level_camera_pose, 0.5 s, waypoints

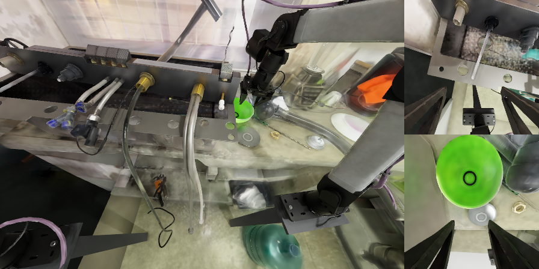R 207 317 411, -7 100 7, 99 7 -8, 56. L -490 149 226, -5 89 45, 99 -2 14, 90. Camera 463, 5 80 60, 100 -6 0
R552579353493600507599507492056 L378537307495589545599498514090

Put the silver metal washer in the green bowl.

R558592333501600507600499496060
